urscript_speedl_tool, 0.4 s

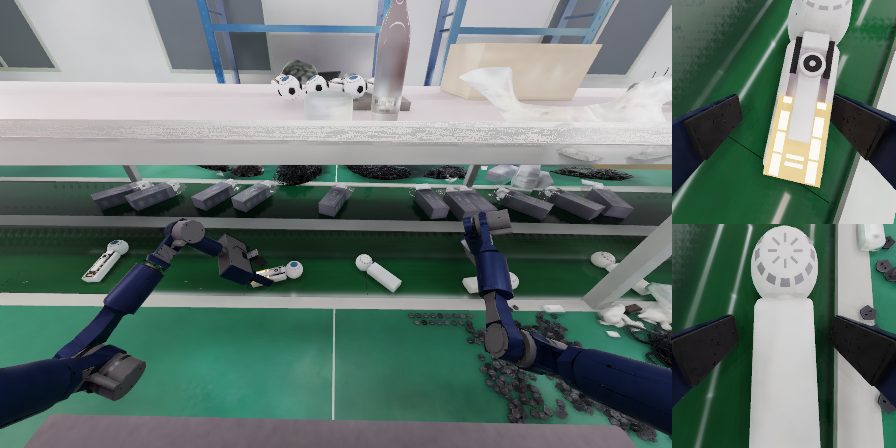R 528 616 490, 57 82 6, 10 0 -99, 86. L -238 616 524, 52 81 27, 44 1 -90, 86. Base. Camera 636, 1 61 79, 100 -1 0

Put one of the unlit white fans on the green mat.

speedl(in_tool([0.010, 0.005, 0.004, -0.01, 0.02, 0.02]), a=5) # right
rq_move(0) # right
speedl(in_tool([0.009, 0.005, 0.026, -0.13, -0.05, 0.24]), a=5) # left
rq_move(0) # left
set_base([0.001, 0.001, 0.006])
